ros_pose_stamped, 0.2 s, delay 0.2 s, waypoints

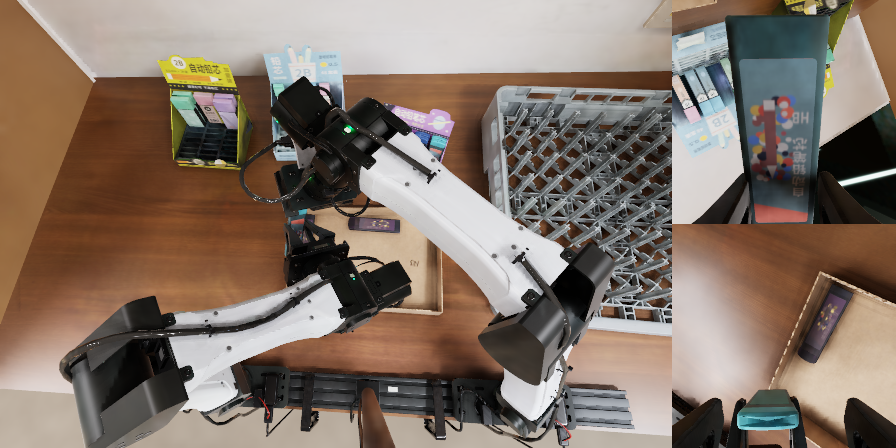R 293 115 218, 10 42 -90, 39 -85 -36, 61. L 257 129 174, 80 51 -30, -39 83 40, 30. Camera 40 10 750, 37 9 -93, 5 -100 -7
right_pose: {position: {x: 0.2931, y: 0.1155, z: 0.2181}, orientation: {x: -0.958, y: -0.182, z: -0.091, w: 0.204}}
right_gripper: {position: 0.0607}
left_pose: {position: {x: 0.2571, y: 0.1290, z: 0.1737}, orientation: {x: -0.057, y: 0.803, z: 0.283, w: 0.521}}
left_gripper: {position: 0.0299}

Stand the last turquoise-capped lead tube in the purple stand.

right_pose: {position: {x: 0.2909, y: 0.1171, z: 0.2191}, orientation: {x: -0.957, y: -0.181, z: -0.083, w: 0.209}}
right_gripper: {position: 0.0616}
left_pose: {position: {x: 0.2573, y: 0.1290, z: 0.1740}, orientation: {x: -0.058, y: 0.801, z: 0.283, w: 0.524}}
left_gripper: {position: 0.0191}
